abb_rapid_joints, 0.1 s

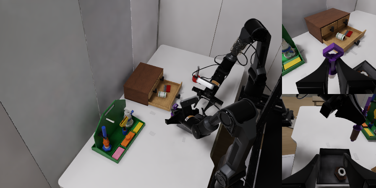R joints 31 101 -25 -55 -51 9, 205 -15 122, 18 87 -45, 98 -16 9, 45. L joints -34 95 -23 7 -43 -2, 303 79 149, 70 -57 -42, -64 -77 0, 12. Camera 95 842 1046, 32 -63 -71, -89 -45 0
T_ROB_R: MoveAbsJ [30.8,101.1,-24.5,-55.4,-51.0,8.6], vmax, fine, tool0;
T_ROB_R: g_MoveTo 45.3;
T_ROB_L: MoveAbsJ [-34.2,95.2,-22.8,7.0,-43.2,-2.1], vmax, fine, tool0;
T_ROB_L: g_MoveTo 12.5;

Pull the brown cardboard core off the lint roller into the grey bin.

T_ROB_R: g_MoveTo 45.1;
T_ROB_L: MoveAbsJ [-39.0,93.5,-18.8,7.9,-47.6,-1.8], vmax, fine, tool0;
T_ROB_L: g_MoveTo 0.0;
